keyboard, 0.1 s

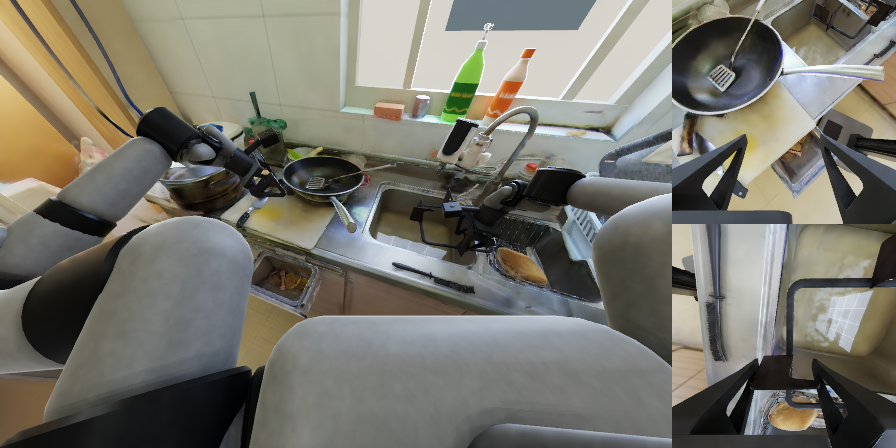R 375 437 358, -17 99 0, 22 4 98, 65. L -166 297 443, 56 77 31, 48 0 -88, 89. Base. Camera 501, 0 72 70, 100 0 0

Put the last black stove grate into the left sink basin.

R> a12 f5 w17 q2 x41
